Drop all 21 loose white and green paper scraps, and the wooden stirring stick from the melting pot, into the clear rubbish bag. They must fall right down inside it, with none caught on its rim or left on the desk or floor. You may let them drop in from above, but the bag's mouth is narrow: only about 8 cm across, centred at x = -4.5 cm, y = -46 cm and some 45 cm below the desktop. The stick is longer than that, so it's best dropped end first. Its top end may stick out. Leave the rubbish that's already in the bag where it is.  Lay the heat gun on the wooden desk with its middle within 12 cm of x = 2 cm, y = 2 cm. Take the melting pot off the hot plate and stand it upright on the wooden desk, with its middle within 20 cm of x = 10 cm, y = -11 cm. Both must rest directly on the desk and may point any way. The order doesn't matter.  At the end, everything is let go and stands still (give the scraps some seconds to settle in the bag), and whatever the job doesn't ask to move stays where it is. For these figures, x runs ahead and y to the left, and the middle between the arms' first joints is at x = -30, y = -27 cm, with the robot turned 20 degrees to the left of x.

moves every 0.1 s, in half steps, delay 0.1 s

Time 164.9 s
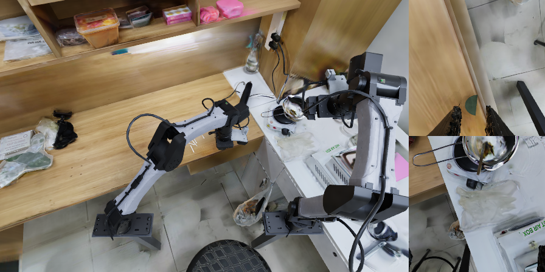C557 R592639361501589545600499500094 L520710369502600503507503400021

L502496502
L502496502
L502496502
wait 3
L493504505500512500500
L483512511498524502500
L482522509497522504500
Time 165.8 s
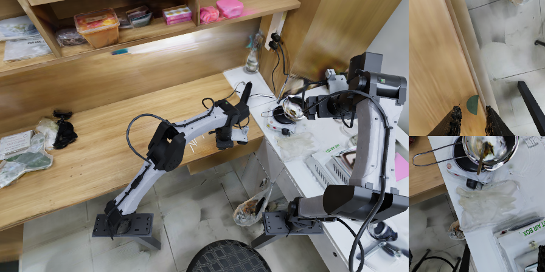C557 R592639361501589545600499500094 L520709370502600503505503400021

L485532503495516505500
L489536496494510507500
L492542488493508507500
L492540488493506507500
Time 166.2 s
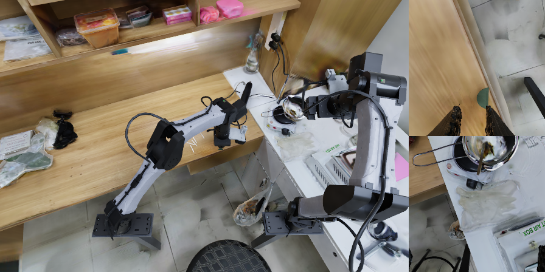C557 R592639361501589545600499500094 L518710372502600503498503400021

L494538491494504507500
L494534491495504505500
L494532491495502505500
L494530491495502505500
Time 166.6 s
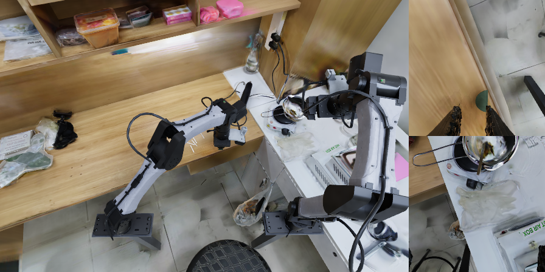C557 R592639361501589545600499500094 L518711371501600502498502400021

L494530491495502505500
L496528491495502505500
L497522493
L501512496
L502504498
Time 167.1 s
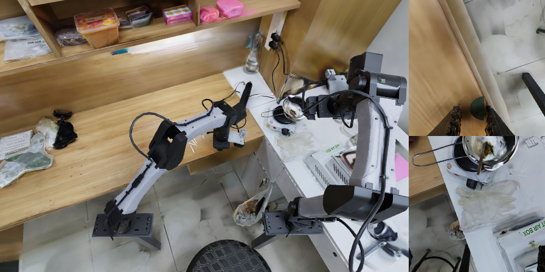C557 R592639361501589545600499500094 L517714371499600500497500400021

L502504498
L502504498500502500478
L502504498500502500478
L501504496500500500492
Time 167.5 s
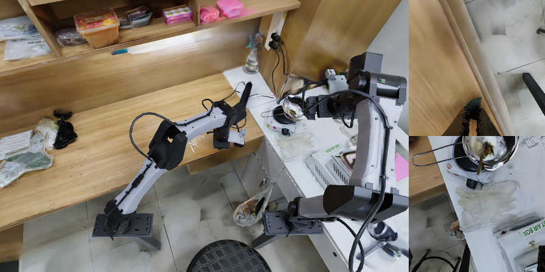C557 R592639361501589545600499500094 L517714371499600500497500400009

L501504496500500500492
L501504496500500500492
L500504498
L498504498
L498504498
L498504498
L498504498
L498504498
L498504498
L498504498
L500496498500500500508
L500488498500500498500
L513454488506498489500
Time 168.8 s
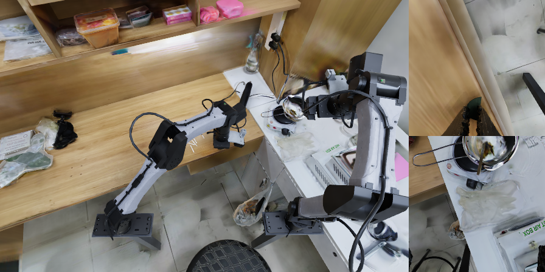C557 R592639361501589545600499500094 L517714371499600500497500400009

L524420480510496482500
L570408449512486470500
L622398423515478456500
L667402402518472444500
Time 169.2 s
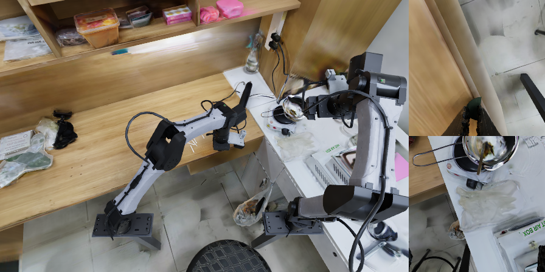C557 R592639361501589545600499500094 L521712365503600502500502400009

L683414395515468438500
L681446404509464436500
L672470417505460436500
L661486431505460438500
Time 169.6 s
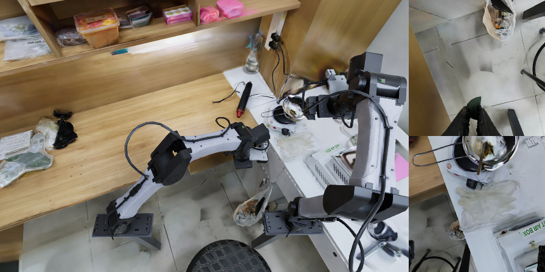C557 R592639361501589545600499500094 L542710347519598507508506400009

L656496438502462439500
L634498454503468447500
L612504470503472456500
L577498491502478468500
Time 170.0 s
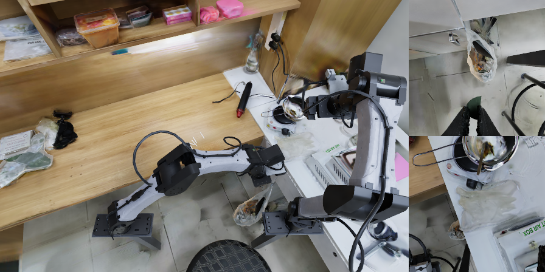C557 R592639361501589545600499500094 L562715332540591510522501402009

L554486507503482474500
L540472514506486481500
L534468515508490483500
L528470514507492485500
